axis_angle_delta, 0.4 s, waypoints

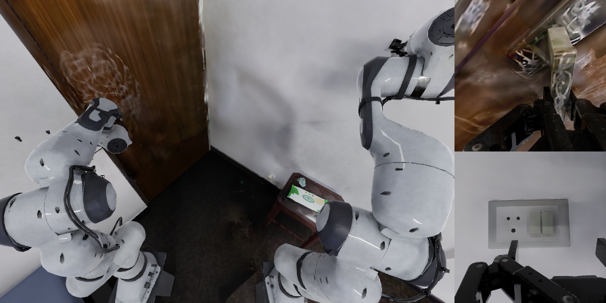R 593 -620 834, 75 -51 -42, 56 83 0, 87. L 606 589 434, 78 55 -29, 55 -40 73, 18. Camera -92 -47 1074, 64 2 -77, 8 -100 3

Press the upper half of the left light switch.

right position: 0.0 0.0 0.0; rotation: -0.04 1.00 0.00 0.1; gripper: 8.8
left position: 0.3 0.6 -0.2; rotation: -0.88 -0.37 -0.29 0.9; gripper: 0.0
